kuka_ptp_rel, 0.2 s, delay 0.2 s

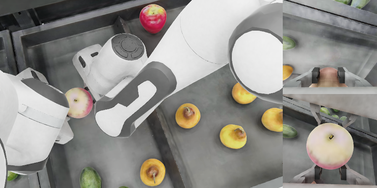R joints -2 48 26 -120 -16 179 -33, 527 54 148, 14 37 -92, 93 26 25, 34. L joints 0 35 -12 -130 -57 167 -11, 503 146 152, 10 -33 -94, 98 20 3, 34. Camera 150 32 955, 38 -12 -92, -31 -95 0

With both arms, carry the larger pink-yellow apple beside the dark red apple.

R: PTP_REL {A1 -5.05, A2 -0.13, A3 2.46, A4 -1.56, A5 -2.28, A6 -1.43, A7 -2.47}
R: GRIP(35.6)
L: PTP_REL {A1 -1.73, A2 0.58, A3 -0.96, A4 0.42, A5 -1.41, A6 2.30, A7 -2.49}
L: GRIP(35.9)
